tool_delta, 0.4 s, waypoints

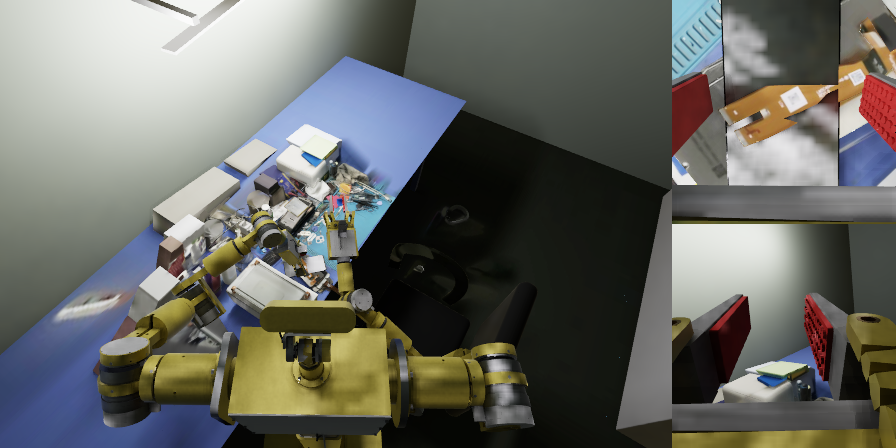R 13 982 782, -9 -26 96, 99 11 12, 34. L -109 1272 696, 33 94 7, 20 0 -98, 81. Camera 1312, 1 82 57, 100 -1 0

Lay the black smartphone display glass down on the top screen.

R500500500500500500502 L516499479500501499502
